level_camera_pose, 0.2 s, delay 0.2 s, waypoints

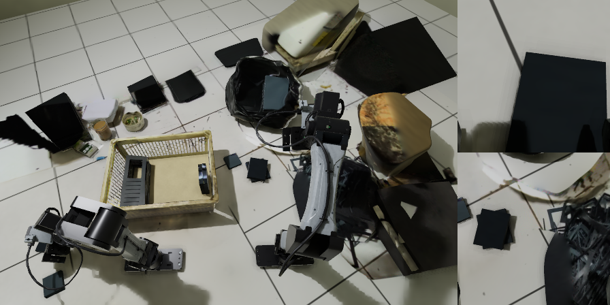R 214 646 462, -1 85 52, 100 -1 3, 98. L -647 926 219, -73 67 -9, -10 2 99, 98. Camera 972, -2 84 55, 100 2 0
R554661366499585552600499503098 L338732305427567491490502599098

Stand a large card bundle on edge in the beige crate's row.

L334740310423563505506500600098
